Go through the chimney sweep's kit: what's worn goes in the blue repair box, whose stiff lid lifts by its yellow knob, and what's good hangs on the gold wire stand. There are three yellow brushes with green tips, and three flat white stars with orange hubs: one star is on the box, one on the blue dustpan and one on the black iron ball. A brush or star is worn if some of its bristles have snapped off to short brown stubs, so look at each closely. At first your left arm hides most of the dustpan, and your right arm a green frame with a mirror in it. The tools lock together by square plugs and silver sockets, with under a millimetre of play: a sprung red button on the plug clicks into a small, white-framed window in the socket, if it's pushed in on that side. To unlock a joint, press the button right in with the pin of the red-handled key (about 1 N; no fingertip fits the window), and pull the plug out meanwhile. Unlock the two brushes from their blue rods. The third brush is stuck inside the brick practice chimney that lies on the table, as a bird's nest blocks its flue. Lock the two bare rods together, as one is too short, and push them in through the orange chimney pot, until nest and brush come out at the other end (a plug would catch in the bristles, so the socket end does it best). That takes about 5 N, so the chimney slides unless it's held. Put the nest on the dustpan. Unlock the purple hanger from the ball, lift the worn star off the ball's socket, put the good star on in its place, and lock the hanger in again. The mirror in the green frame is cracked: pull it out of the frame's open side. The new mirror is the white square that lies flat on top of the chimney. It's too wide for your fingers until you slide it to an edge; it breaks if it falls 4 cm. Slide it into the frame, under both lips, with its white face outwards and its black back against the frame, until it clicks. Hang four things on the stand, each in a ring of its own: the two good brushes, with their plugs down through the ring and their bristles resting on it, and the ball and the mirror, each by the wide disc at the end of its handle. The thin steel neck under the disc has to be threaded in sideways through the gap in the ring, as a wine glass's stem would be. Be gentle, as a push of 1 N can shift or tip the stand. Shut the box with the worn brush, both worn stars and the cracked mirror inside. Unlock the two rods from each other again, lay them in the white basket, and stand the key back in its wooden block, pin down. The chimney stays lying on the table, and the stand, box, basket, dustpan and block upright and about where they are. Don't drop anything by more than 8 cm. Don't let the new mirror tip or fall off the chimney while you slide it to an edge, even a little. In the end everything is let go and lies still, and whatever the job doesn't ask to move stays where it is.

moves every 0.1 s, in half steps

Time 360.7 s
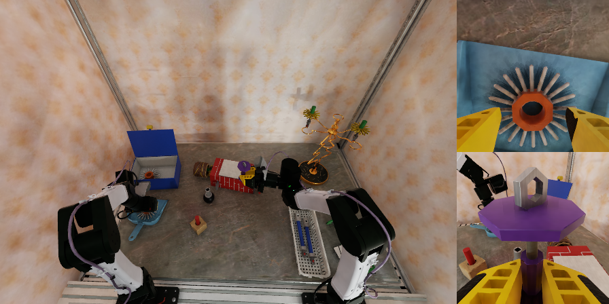C547 R506657369404507528528500596016 L402701356502596529600497504061

L497518498494494505500
L497518498495496504500
L498516496496496502500
L498510496
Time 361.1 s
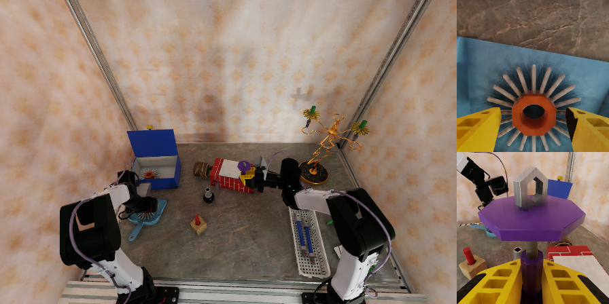C547 R506657369404507528528500596016 L402703356500596527600499506061

hold
hold
hold
L500500500500502500470
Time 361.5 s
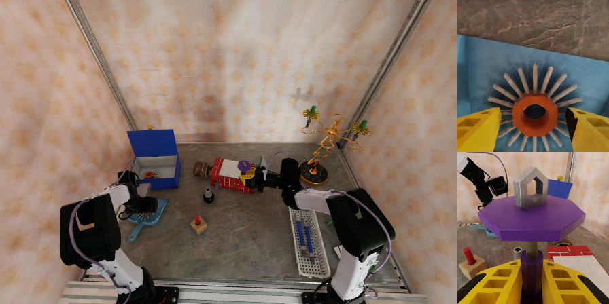C547 R506657369404507528528500596016 L402703356499596527600499507055

L500500500498502499470
L501500498498502499483
L500500500498502499492
L501500498498502499492
L501500498498502499492
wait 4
L502466494
